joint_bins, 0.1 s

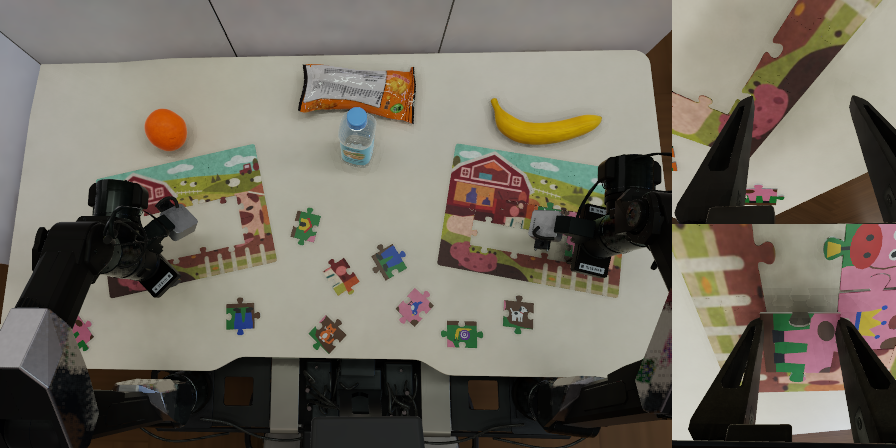R joints -8 107 -72 57 0 -82, 264 -361 32, 0 1 -100, 97 -25 0, 44. L joints -1 98 -69 62 0 44, 223 329 65, 0 0 -100, -69 -72 1, 59. Camera 147 -2 849, 19 5 -98, 1 -100 -5

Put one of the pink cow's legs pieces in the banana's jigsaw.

128 128 130 126 128 124 99 128 128 128 128 128 128 153
